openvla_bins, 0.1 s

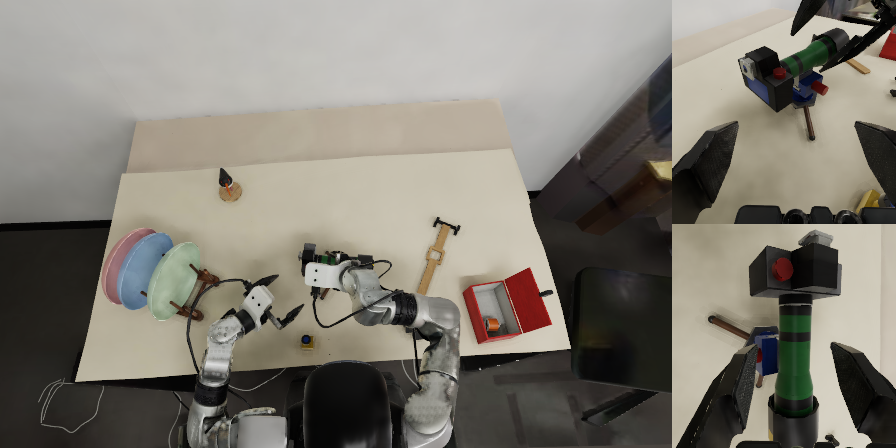R -6 98 934, -32 -13 94, 9 -99 -10, 52. L -109 156 912, 69 -41 59, 67 67 -32, 84. Camera 1023, 1 -43 -90

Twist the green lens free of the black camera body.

128 128 128 128 128 128 157 128 128 128 128 128 128 255
